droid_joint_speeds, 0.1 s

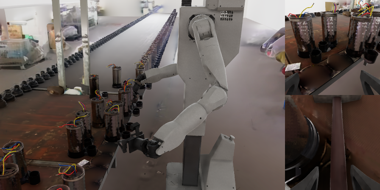R joints 5 -32 13 85 -5 -26 35, 527 -279 35, 50 43 -75, 66 -75 0, 46. L joints -17 39 26 -59 37 -21 79, 401 630 166, 75 -65 -15, -66 -76 0, 89. Torso joints -135. Base. Camera 183 1897 879, 10 -93 -34, -99 -10 0

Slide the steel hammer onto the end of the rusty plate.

[-0.07, 0.04, 0.04, -0.13, 0.03, 0.07, -0.01, 0.51, 0.00, 0.00, 0.00, 0.00, 0.00, 0.00, 0.00, 0.01, 0.000, 0.000, 0.000, 0.00]
